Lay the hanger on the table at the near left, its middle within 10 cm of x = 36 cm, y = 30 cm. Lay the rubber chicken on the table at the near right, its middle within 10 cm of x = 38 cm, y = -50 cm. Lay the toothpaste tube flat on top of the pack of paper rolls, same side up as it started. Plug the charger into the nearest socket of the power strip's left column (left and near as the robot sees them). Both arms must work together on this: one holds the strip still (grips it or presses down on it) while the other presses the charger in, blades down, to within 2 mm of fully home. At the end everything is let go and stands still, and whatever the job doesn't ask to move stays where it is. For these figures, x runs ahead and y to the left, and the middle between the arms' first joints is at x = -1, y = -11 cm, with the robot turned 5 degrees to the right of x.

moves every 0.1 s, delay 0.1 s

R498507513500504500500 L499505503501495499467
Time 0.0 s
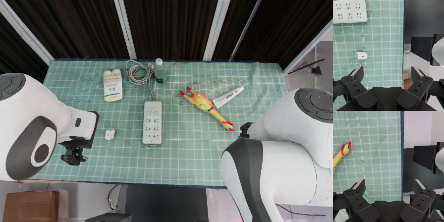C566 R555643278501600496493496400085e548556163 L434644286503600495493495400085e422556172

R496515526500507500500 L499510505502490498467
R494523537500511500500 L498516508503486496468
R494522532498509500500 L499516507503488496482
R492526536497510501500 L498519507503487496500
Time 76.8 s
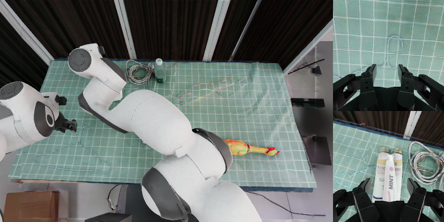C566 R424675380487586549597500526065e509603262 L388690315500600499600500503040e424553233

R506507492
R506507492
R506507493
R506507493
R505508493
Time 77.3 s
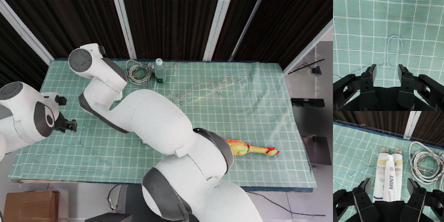C566 R424674379487586549597501525065e510602262 L388690315500600499600500503040e423553233

R504510493
R503511493
R502511494
R503511494
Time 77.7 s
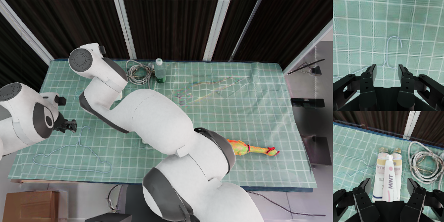C566 R425674379487586549597501525065e510601262 L389689315500600501600500503040e423552231

R503510494
R503510494
R503510494
R503510495
R503511495
R502509496
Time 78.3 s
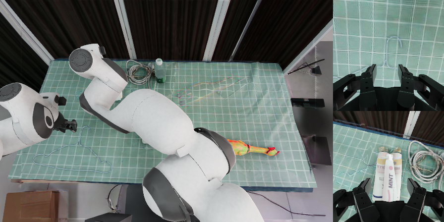C566 R425675379487586549597501525065e510601262 L389689315500600501600500503040e423552231

R502507496
R502506497
R502506497
R502506497
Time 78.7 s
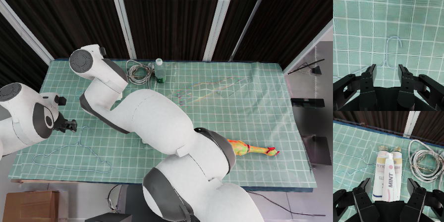C566 R425675378487587548597501525065e510601262 L389689315500600501600500503040e423552231

R502506497
R502506497
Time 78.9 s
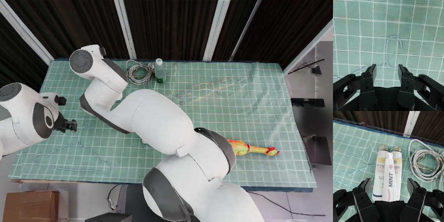C566 R425675378487587548597501525065e510601262 L389689315500600501600500503040e423552231

done
